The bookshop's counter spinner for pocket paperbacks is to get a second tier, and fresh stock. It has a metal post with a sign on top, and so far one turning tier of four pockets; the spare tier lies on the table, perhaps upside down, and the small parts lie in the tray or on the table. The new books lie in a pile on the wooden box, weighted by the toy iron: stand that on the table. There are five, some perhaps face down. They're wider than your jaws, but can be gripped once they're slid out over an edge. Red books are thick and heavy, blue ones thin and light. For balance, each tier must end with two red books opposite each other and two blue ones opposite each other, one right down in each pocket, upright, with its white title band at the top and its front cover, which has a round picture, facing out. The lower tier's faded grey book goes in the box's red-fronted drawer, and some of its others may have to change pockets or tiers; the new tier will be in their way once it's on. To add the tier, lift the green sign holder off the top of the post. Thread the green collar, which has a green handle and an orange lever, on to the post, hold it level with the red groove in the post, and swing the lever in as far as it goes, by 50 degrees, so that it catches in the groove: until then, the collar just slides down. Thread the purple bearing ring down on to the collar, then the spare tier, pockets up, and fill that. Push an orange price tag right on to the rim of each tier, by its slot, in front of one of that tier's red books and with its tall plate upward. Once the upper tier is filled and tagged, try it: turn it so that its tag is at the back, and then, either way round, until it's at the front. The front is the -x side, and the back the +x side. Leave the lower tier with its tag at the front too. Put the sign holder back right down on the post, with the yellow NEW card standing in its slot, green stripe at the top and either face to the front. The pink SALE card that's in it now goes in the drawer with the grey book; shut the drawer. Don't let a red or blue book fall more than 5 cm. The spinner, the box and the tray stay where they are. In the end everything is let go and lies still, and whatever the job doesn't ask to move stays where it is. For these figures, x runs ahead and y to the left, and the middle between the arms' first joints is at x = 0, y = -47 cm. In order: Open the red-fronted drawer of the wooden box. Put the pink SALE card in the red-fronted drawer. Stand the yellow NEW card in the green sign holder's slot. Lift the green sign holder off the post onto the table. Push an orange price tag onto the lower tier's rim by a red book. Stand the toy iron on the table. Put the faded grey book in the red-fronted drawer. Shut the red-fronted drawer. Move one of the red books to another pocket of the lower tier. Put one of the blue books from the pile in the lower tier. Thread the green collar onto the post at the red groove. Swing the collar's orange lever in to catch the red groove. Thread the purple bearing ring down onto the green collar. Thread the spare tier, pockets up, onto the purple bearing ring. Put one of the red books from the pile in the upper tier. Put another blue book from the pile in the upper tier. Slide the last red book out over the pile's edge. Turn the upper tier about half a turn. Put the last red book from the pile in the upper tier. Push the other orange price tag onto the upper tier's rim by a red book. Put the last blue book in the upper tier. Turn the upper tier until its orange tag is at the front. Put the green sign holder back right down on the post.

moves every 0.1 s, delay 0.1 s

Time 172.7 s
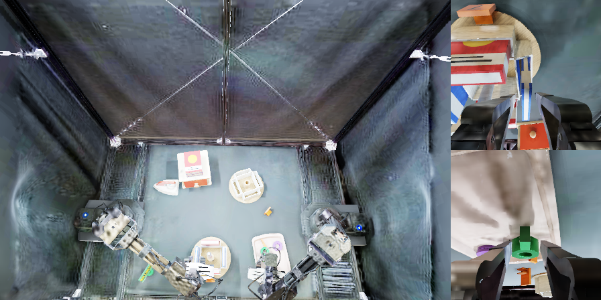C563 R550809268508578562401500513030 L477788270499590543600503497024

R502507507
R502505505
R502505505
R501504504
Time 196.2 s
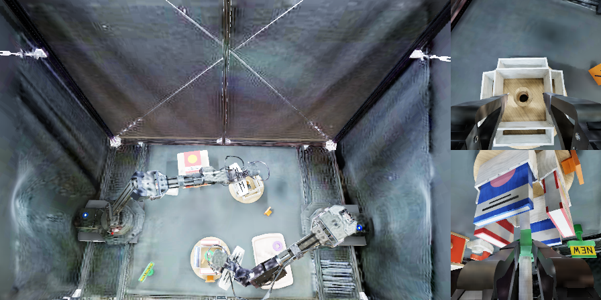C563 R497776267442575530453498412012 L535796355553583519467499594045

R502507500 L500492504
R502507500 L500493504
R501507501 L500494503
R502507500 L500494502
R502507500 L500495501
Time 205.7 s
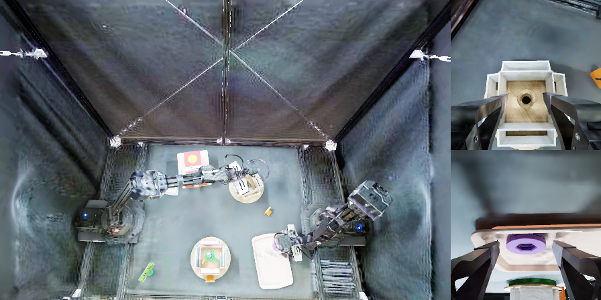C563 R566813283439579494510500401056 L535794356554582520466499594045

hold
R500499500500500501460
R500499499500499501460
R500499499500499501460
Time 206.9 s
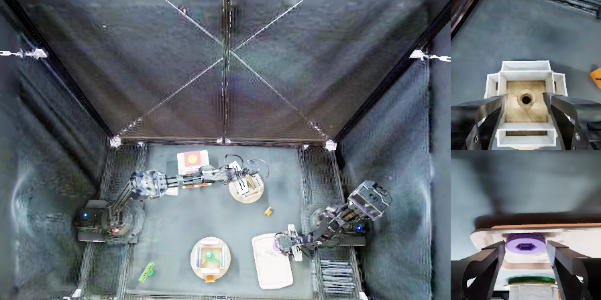C563 R566812283438578493511500401044 L535794356554582520466499594045

hold
R500495500
R500489500
R500482500
R500479499
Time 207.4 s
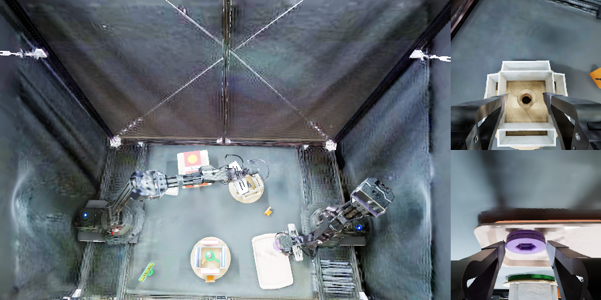C563 R567810284438578494512501401044 L535794356554582520466499594045

R497474496497504500490
R493471494496506500490
R485462492496509500490
R476454491496511500490
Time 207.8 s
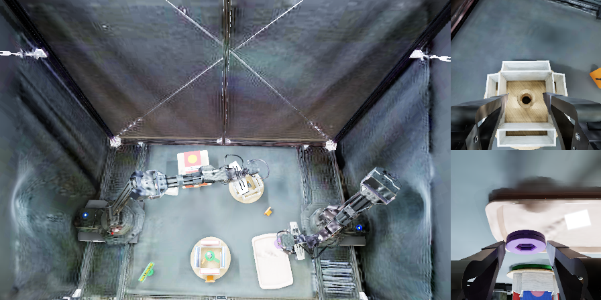C563 R566802285438578496510503400044 L535794356554582520466499594045

R467448490496512500490
R460446490496513500490
R455446489497513500490
R452447488497512501490
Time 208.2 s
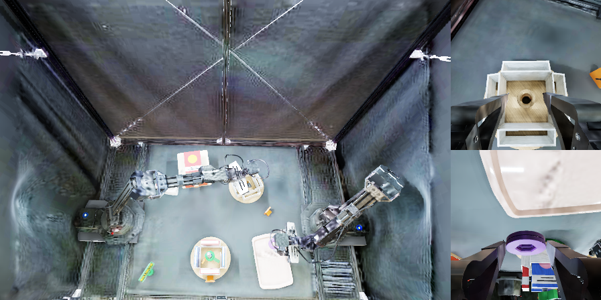C563 R556786283439579504496502400043 L535794356554582520466499594045

R450449487497511501490
R447449487498511502490
R446450488498511502490
R445451488498510503490
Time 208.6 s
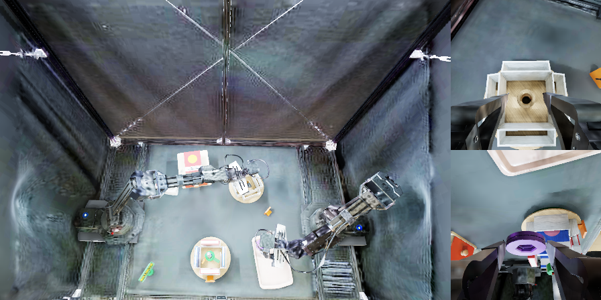C563 R540771280441580513482502402043 L535794356554582520466499594045

R443452488498510503490
R442453488498510503490
R441454489498510503490
R441455489498510503490
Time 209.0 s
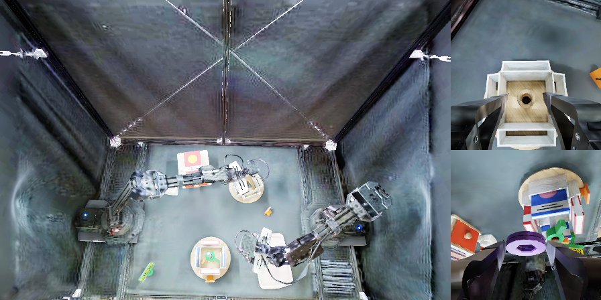C563 R522757276443580520469502405043 L535794356554582520466499594045

R446461491499509503490
R453468492499508504490
R460472494498506504490
R469475495498504504490
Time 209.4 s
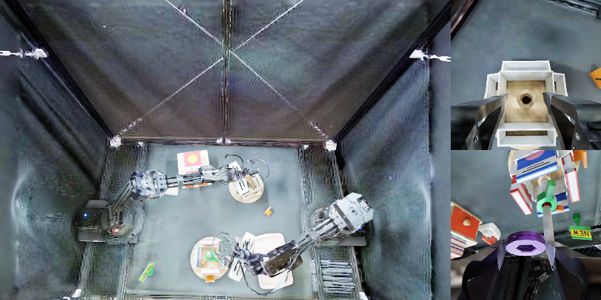C563 R505749273447580527458503409043 L535794356554582520466499594045

R475484497498504504490
R478490498498504504490
R480492498498503504490
R483491499499502504490
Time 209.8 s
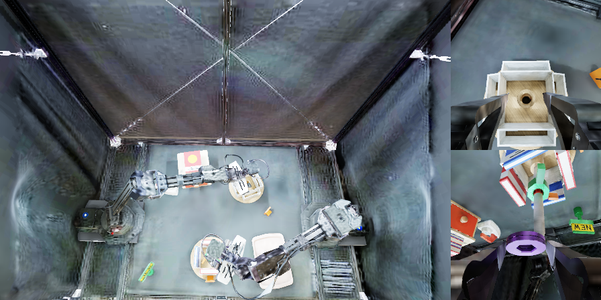C563 R498749272449580530454503411043 L535794356554582520466499594045

R485489500499502505490
R486488500498502505490
R487488500498502505490
R487487501498502505490
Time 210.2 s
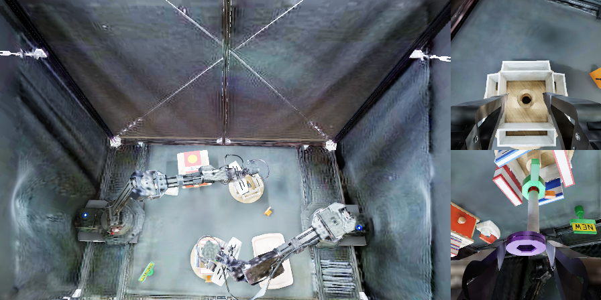C563 R494751271449580531452504412043 L535794356554582520466499594045

R487487501498502505490
R490486501499502505490
R492484501499501505490
R494484501499500505490
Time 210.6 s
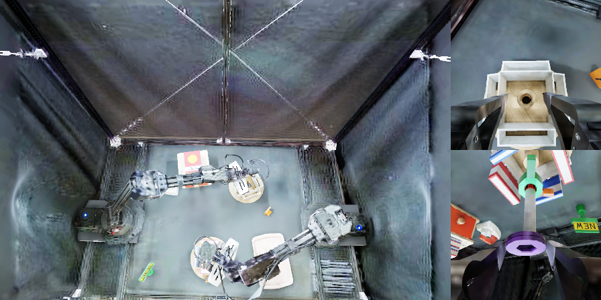C563 R492752271450580532450504414043 L535794356554582520466499594045

R495484500498499505490
R495484501498500505490
R495484501498500504490
R496485501498500504490
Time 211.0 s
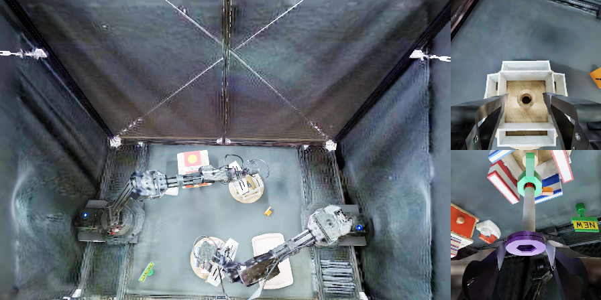C563 R491751271449580532450503414043 L535794356554582520466499594045

R498489501
R499491501
R500492501
R500494500
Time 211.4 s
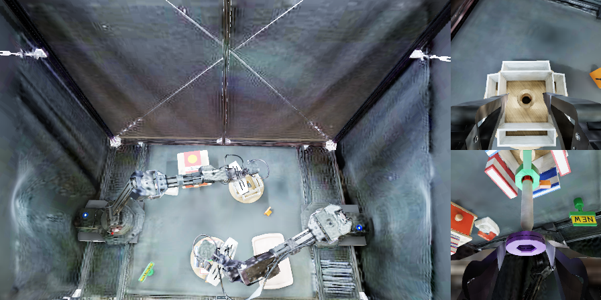C563 R490749271447579531450501414043 L535794356554582520466499594045

R500498500
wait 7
R501503501
R500507501
R501509501501500499490
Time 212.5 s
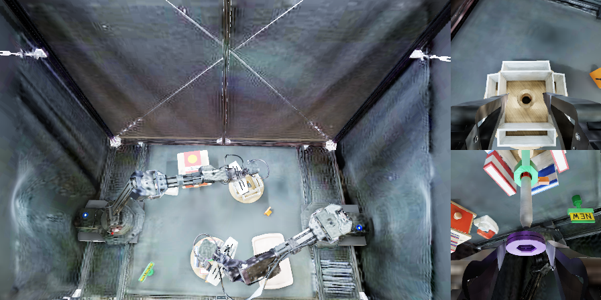C563 R490748271446579531450499413043 L535794356554582520466499594045

R501509502
R501510501
R501512501
R501512501
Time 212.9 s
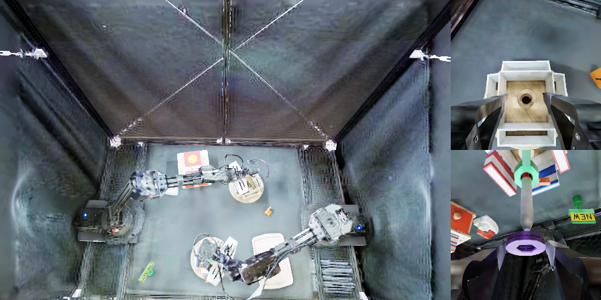C563 R490749271446578531450500413043 L535794356554582520466499594045

R502513501
R502514501
R501512500
R501511499
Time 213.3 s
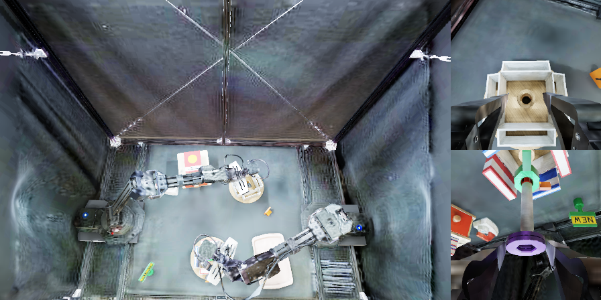C563 R490752271446578531450500413043 L535794356554582520466499594045

R501512500
R501511500
R501509500
R501508500
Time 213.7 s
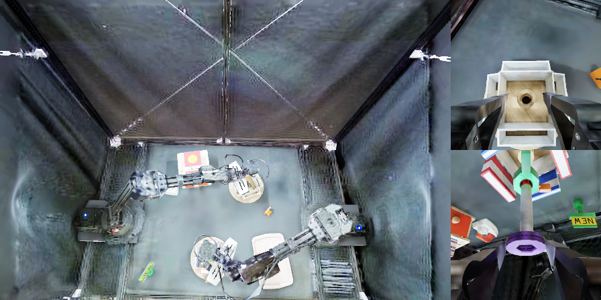C563 R490753271446578531450499413043 L535794356554582520466499594045

R501508500
R501508500
R501508500
R501507500
R501506500
R500505499
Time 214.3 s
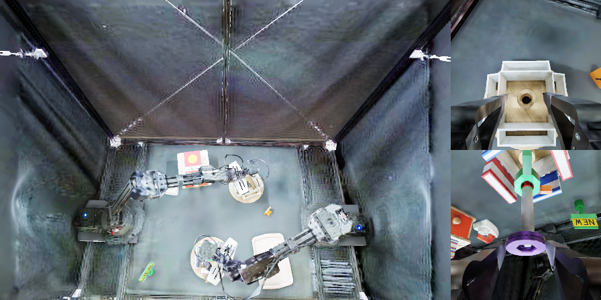C563 R490754271446578531450500414043 L535794356554582520466499594045

R500503499
R500503499
hold
hold
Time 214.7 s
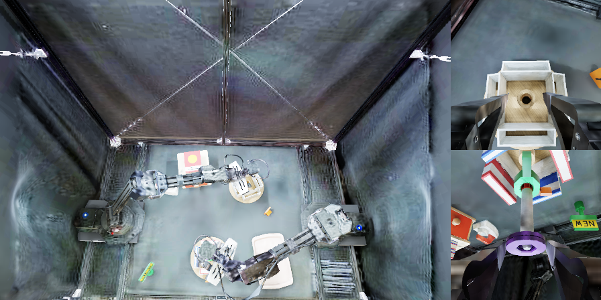C563 R490755271447579531450500414043 L535794356554582520466499594045

hold
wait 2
R500511500
R500522500
R500530501
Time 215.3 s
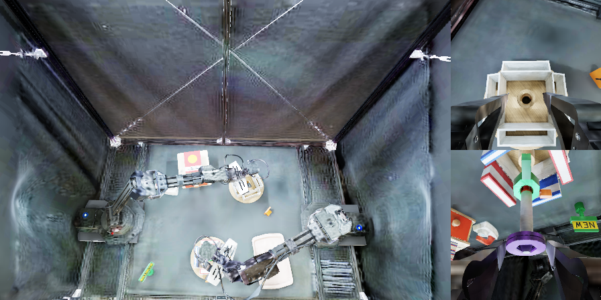C563 R490757271447579531450500414043 L535794356554582520466499594045

R500529501
R499524501
R499519501
R499516501
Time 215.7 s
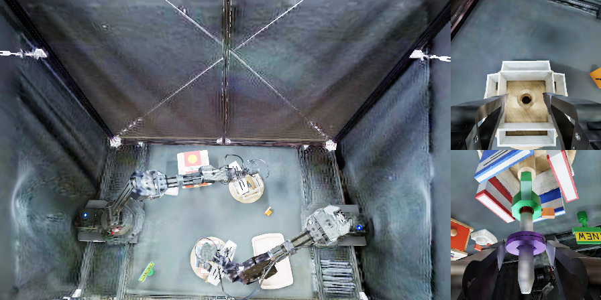C563 R490765271447579531450501414043 L535794356554582520466499594045

R500514502
R500511502
R500510502
R500508501
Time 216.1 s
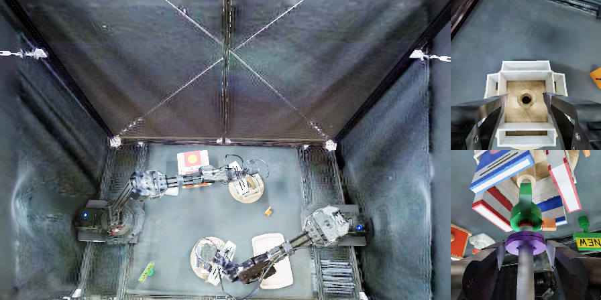C563 R490771271447579531450501413043 L535794356554582520466499594045

R500507501
R500508501
R500507501
R500505501
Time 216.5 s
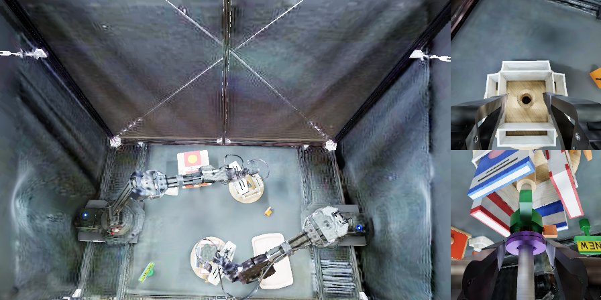C563 R490773271447579531450501414043 L535794356554582520466499594045

R500502501
R500501501500500500514
R500500501500500501511
R500501501500500500509
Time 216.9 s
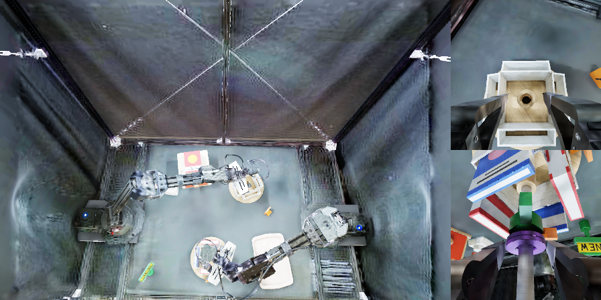C563 R490774271447579532450501413049 L535794356554582520466499594045

hold
hold
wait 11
L500508500
L500515500
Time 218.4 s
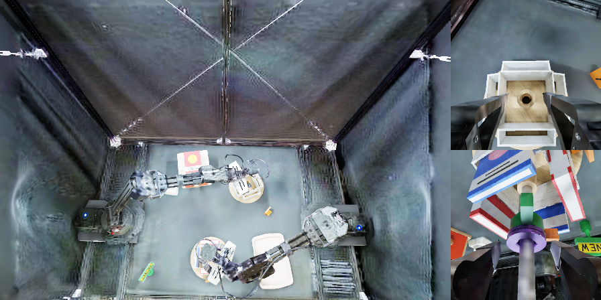C563 R490774271447579532450501413053 L535794356554582520466500594045

L499516500
L499519499
L498521499
L498520500
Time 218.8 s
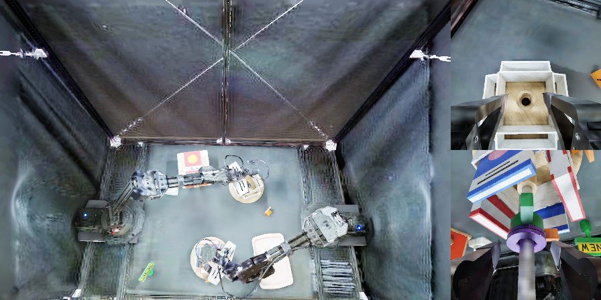C563 R490774271447579532450501413053 L535796356555581520466500594045

L498519499
L497517499
L497517499
L498517499
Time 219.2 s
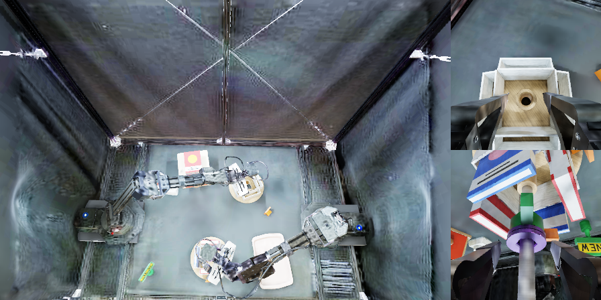C563 R490774271447579532450501413053 L535800356555581520466500594045

L497518499
L498513499
L498512499
L497511499
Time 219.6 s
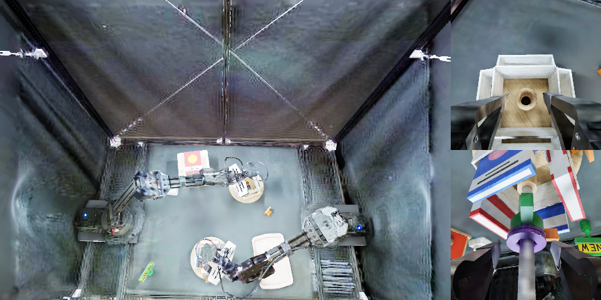C563 R490774271447579532450501413053 L535802356555581520466500594045

L498509499
L498509499500500501460
L497510499500500502460
L498507499500500501469
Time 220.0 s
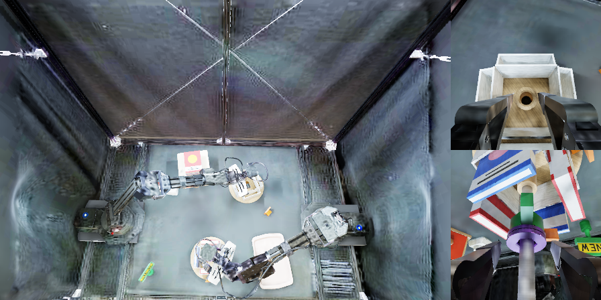C563 R490774271447579532450501413053 L535802357555581520466500594030

L498506499500500501473
L498506499500500501473
L498506499500500502473
L498506498
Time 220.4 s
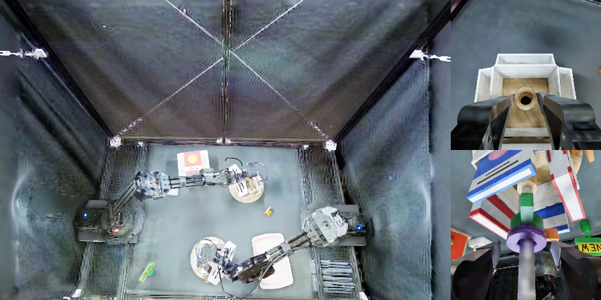C563 R490774271447579532450501413053 L535802357555581520466500594028

L498506498
L498506499
L498506499
L498506499
L498506499
L498506499
L498506499
R507490497 L498494499
R513481493 L499481500500500501490
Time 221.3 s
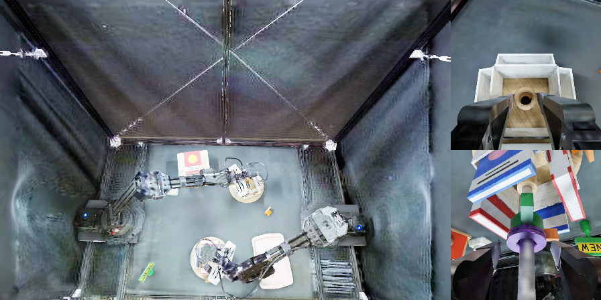C563 R490774271447579532450501414053 L535802357555581521466499594028

R513465492 L499464497500504500490
R510457490 L500448494500508498490
R513450501499503503500 L498433485500512496490
R518446512498506505500 L495422477501515494490
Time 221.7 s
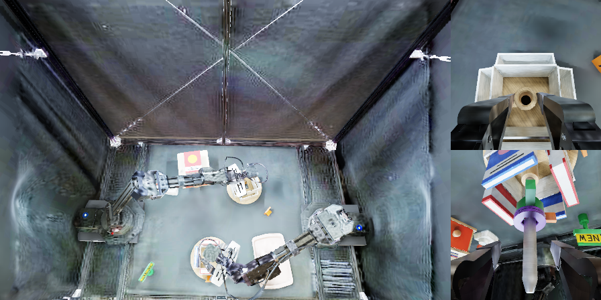C563 R493765270447579532449502414053 L533800354551584517471499596028

R523457519498507505500 L492429473501514494490
R524468523498507505500 L489443470500513496490
R526480525499506504500 L489454469499513497490
R518491519500504502500 L493465476500509497490
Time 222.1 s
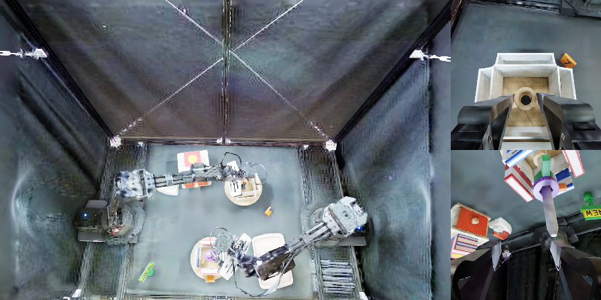C563 R502747277445576534442495418053 L529780346555583507489499599028

R519494521501505501500 L492466477500508497490
R522495525501506501500 L490464473500510497490
R527493530500506502500 L488460468500512497490
R519497522500504501500 L492466476500509497490
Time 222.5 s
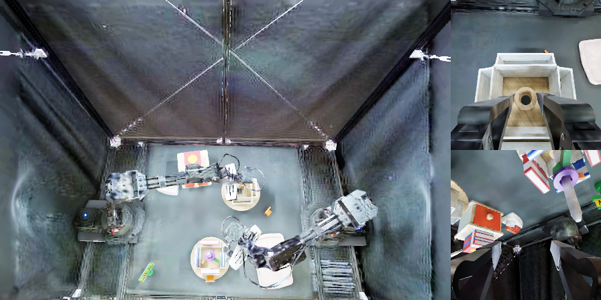C563 R509742284444574537438492422053 L525772338556583501500499600028

R519499522501505501500 L491469475499509497490
R522501525501505502500 L488468472500511497490
R527499530501506502500 L485463468500512497490
R518501522501505501500 L490469474500509497490
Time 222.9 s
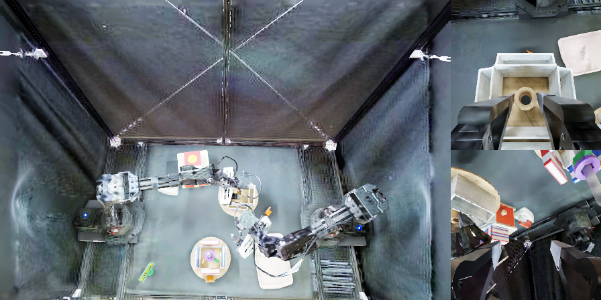C563 R516739291444573539434490425053 L522765332556583495510499599028

R519503522501505501500 L490472473499509498490
R522504524500505501500 L487471472499510498490
R526502530500506501500 L485467467499512498490
R518505522501505500500 L490472474500509497490
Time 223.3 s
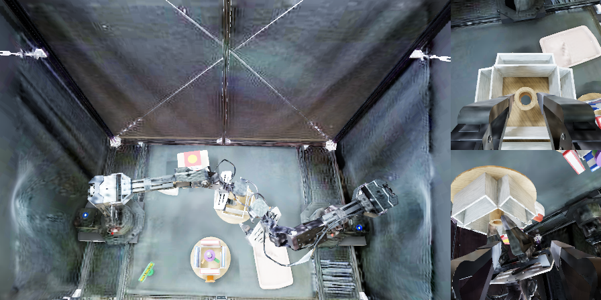C563 R525736301443570542430485430053 L517757322554583487523500597028

R518506521501505500500 L489474473500509497490
R522507524501505500500 L487472470499511497490
R526505530501506501500 L484468465499513497490
R517506521501505500500 L488475473499509498490
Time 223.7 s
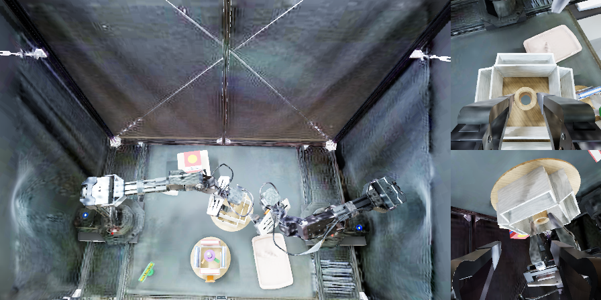C563 R533735309443569545426482435053 L513751313553583481535500594028

R517506521501505500500 L489475472499509498490
R520507524501505500500 L487472470499510497490
R525506530500506500500 L485467465500513496490
R516507521501504499500 L490471473499510496490
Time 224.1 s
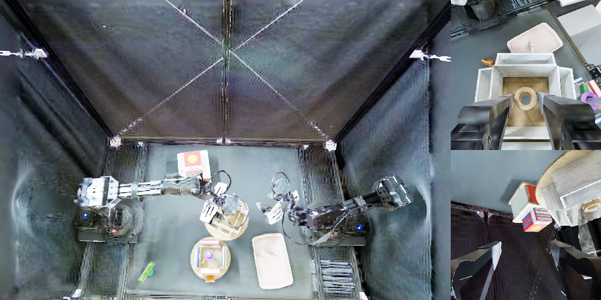C563 R541733318443567548423478440053 L507747304549583475545501589028

R516508519501504499500 L489472471499510496490
R519507522501504499500 L487472469499511497490
R524505528500506500500 L484469464499512497490
R516508520500504498500 L489474470499509496490
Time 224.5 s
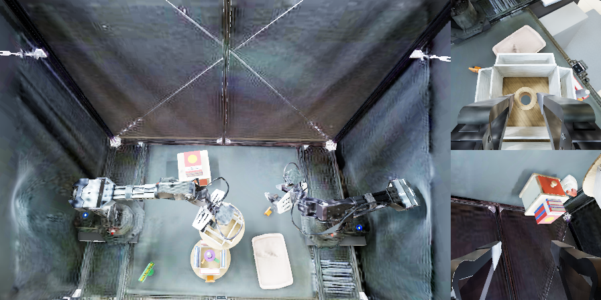C563 R549731326444564552421475445053 L503741295546583469555501583028

R515507519500504498500 L489476470499510496490
R517505521500504498500 L487477468499511496490
R519503525500505499500 L485477466498511497490
R514505520500504499500 L487478469498510497490
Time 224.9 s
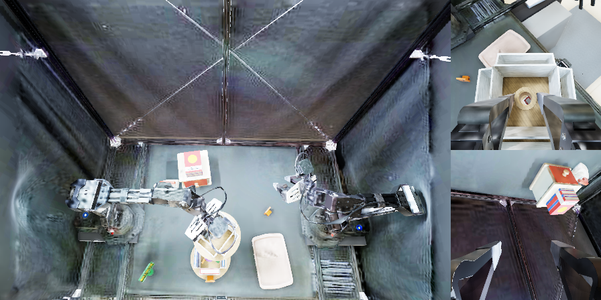C563 R557729334445563555418472450053 L498738285542583464564501577028

R505509510500502498500 L490487475499509497490
R498511502499500496500 L492492480499508496490
R495512499499499495500 L492495483498507497490
R494512499500499495500 L493499485498506498490
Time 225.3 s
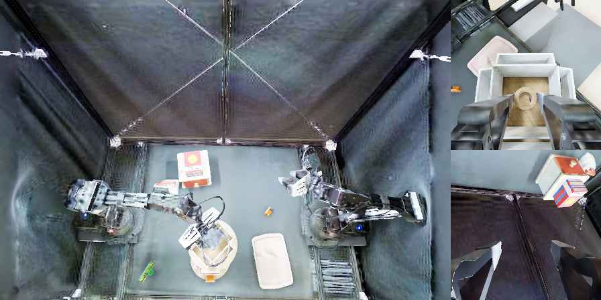C563 R561727338445562556418469452053 L495736277539583460572500570028

R494511500500500496500 L493499486498505498490
R494511501500500496500 L495498488499504498490
R495510500500500496500 L495498488499504499490
R497507500 L495498489499504499490
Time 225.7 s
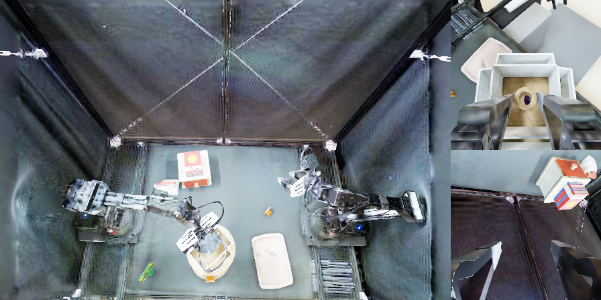C563 R560729338446563556417471452053 L493738274538582458575500566028

R499504500 L495499489499504499490
R499502500 L496498490498504498490
L497495493498503498490
L498493495
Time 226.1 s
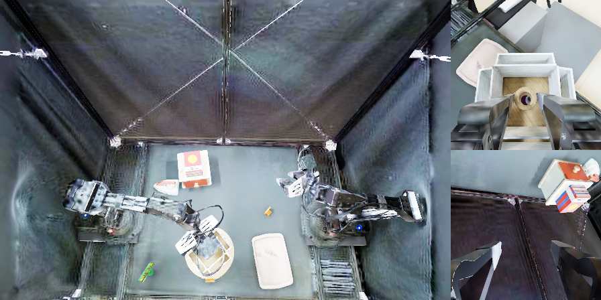C563 R560730338447564556416473452053 L492739272536583457577500564028

L498493496
L498494496
L498494496
L499495497
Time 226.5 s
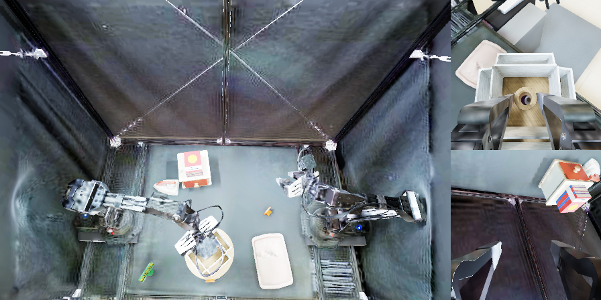C563 R560730338448564556416473453053 L492738271537582456577500563028

L500497498
L500498499
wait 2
L499500498501500501490
L498502497
L498503498502500501490
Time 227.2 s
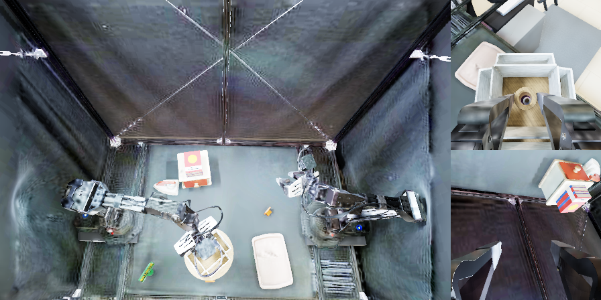C563 R560730338448564556416473453053 L491738271536582455578500562028

L499504500
L500503502
L500503503
L500504502
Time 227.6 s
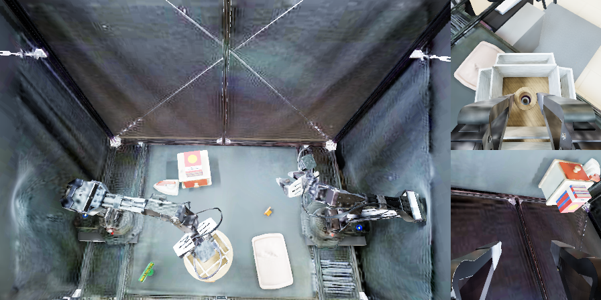C563 R560730338448564556416473453053 L491738270536582456578499562028

L500506502
L499507502
L500508502
L500509502
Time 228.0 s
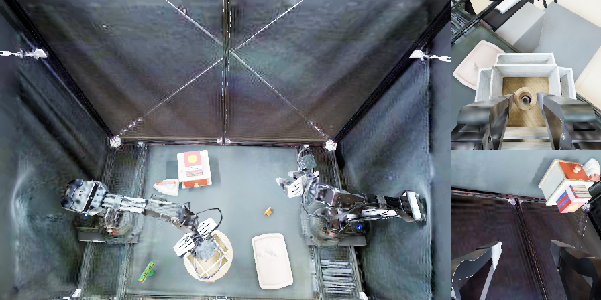C563 R560730338448564556416473453053 L491740270536582456578499562028

L500510502
L500509502
L500509501
L501510501
